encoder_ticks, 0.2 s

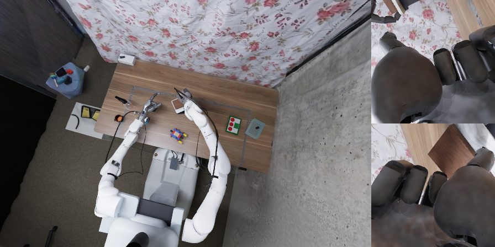R joints 6 -20 -57 -73 -54 18 48, 692 16 210, 19 -24 -95, -80 -60 -1, 82, tips -37 -124 236, -36 -221 234, 0 -139 141, 17 -145 132, 34 -150 121. L joints 46 32 23 -72 -36 -17 -3, 661 201 156, 43 -90 10, 84 36 -40, 97, tips -55 117 234, -58 232 229, -8 139 139, 10 147 132, 30 150 125. Camera 310 -83 1305, 19 5 -98, 25 -97 0
2122,1820,1399,1214,1433,2255,2596,82,-37,-124,236,-36,-221,234,0,-139,141,17,-145,132,34,-150,121,2575,2408,2314,1225,1644,1853,2013,97,-55,117,234,-58,232,229,-8,139,139,10,147,132,30,150,125

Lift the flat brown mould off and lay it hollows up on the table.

2110,1824,1390,1226,1424,2248,2582,74,-36,-126,236,-36,-220,234,0,-139,141,17,-145,132,34,-150,121,2575,2408,2314,1225,1644,1853,2013,97,-55,117,234,-58,232,229,-8,139,139,10,147,132,30,150,125
